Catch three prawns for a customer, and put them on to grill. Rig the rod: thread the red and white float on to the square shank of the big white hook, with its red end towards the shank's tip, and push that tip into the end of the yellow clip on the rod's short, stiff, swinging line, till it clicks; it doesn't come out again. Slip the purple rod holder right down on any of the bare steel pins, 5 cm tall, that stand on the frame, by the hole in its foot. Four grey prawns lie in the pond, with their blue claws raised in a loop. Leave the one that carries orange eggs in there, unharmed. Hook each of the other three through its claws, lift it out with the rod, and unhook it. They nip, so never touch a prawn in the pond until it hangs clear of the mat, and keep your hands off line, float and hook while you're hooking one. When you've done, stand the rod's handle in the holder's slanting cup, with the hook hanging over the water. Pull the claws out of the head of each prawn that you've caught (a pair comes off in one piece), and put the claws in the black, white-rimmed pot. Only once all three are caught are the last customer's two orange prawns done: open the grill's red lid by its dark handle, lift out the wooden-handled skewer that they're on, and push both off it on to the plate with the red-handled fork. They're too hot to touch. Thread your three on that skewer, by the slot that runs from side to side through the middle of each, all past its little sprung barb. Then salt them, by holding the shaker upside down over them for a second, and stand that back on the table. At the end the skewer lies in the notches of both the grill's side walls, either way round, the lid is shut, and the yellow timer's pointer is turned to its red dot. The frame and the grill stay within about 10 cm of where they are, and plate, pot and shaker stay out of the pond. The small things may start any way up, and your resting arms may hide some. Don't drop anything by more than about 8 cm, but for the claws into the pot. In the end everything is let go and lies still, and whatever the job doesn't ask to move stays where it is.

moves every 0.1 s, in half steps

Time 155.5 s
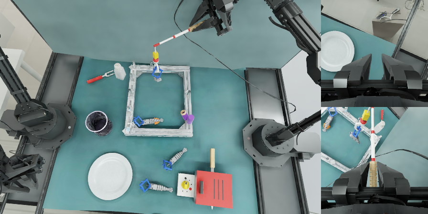C568 R529617369430571494455462581015 L401651244515582444404498471019

R484392495
R485394497
R488428494
R492460493
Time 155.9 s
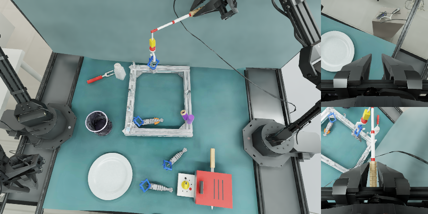C568 R527604369430571494454462580015 L401651244515582444404498471019

R492480493
R494484495
R492486493
R494484492
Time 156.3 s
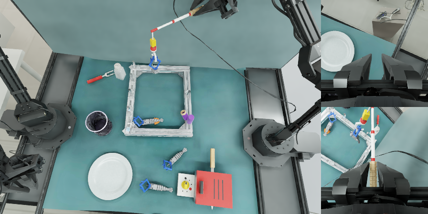C568 R527604370430572494454462580015 L401651244515582444404498471019

R494486492
R494486492
R492486493
R494486495
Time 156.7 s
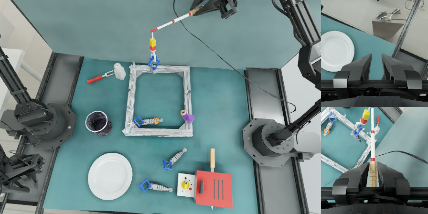C568 R527604370430572494454462580015 L401651244515582444404498471019

R492488493
R495486494
R494486492
R495486494
R494486492
R494486492
R494486492
R494484492
R494486492
R494486489502502499490
R493488485499504498490
R495488476499506498490
R495488471498510497490
